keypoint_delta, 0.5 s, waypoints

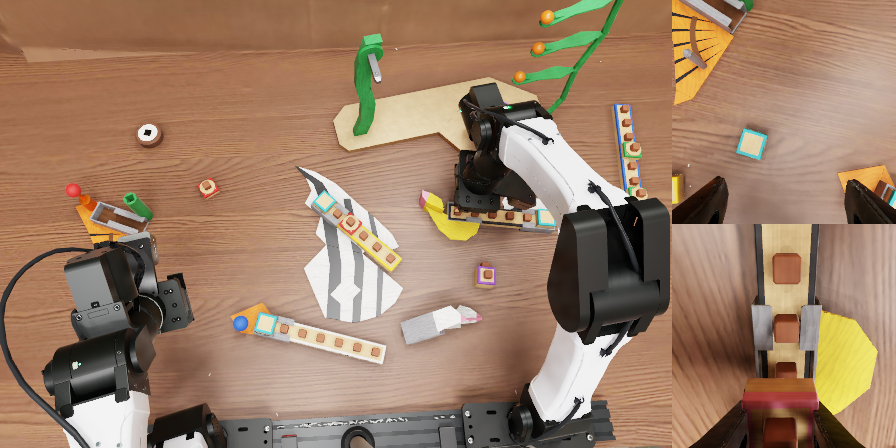R 227 820 344, -3 100 0, -10 -1 -100, 30. L -257 710 155, -12 87 48, 97 1 23, 58. Camera 888, 0 94 34, 100 0 0

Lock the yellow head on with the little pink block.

R495511500501500463507499524 L500500500505500501496500499
